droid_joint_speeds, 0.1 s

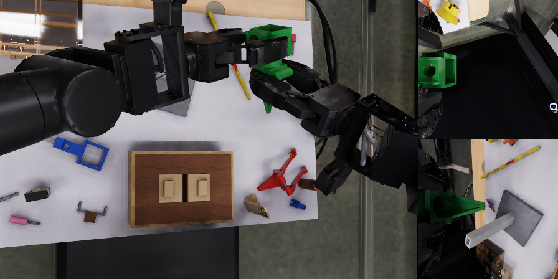R joints 33 -120 -32 -140 41 -3 31, 433 -94 275, 57 43 -70, -34 90 28, 40. L joints 65 137 52 -116 155 -4 -11, 477 -77 311, 34 -90 -28, -35 -40 85, 62. Camera 292 202 876, 4 -30 -95, -1 -95 30

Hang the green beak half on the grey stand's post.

[0.00, 0.00, 0.00, 0.00, 0.00, 0.00, 0.00, 1.00, 0.03, 0.07, 0.02, 0.04, 0.02, -0.04, 0.00, 0.26]
